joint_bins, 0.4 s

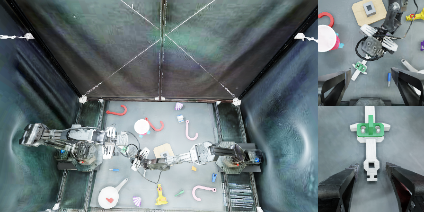R joints 8 44 -18 -50 38 77, 4 170 29, 39 58 -72, 83 -56 0, 41. L joints -4 -34 20 3 80 -5, -4 212 299, 1 -39 -92, -100 -1 -1, 61. Camera -219 16 1240, 44 -1 -90, 1 -100 1

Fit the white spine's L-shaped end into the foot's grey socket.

127 130 126 128 128 127 167 128 128 128 128 128 128 255
